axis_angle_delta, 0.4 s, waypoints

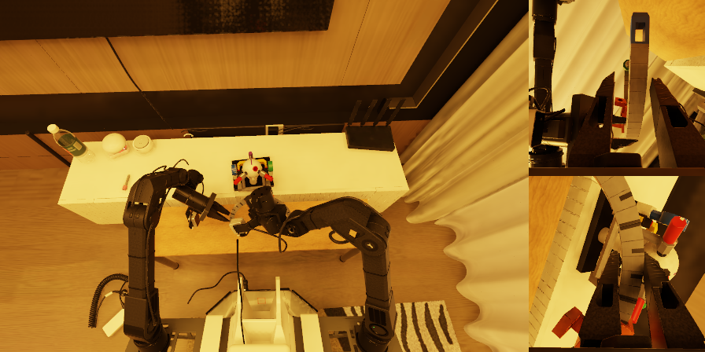R 355 33 163, 64 41 -65, 53 39 76, 17. L 322 119 101, -34 -84 -41, 84 -8 -54, 25. Camera 34 -14 982, 45 0 -89, -1 -100 0

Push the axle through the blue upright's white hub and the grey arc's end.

right position: 1.3 0.6 1.8; rotation: 0.62 -0.72 0.33 1.3; gripper: 0.0
left position: -0.3 4.6 1.4; rotation: 0.93 -0.15 -0.35 8.2; gripper: 2.5
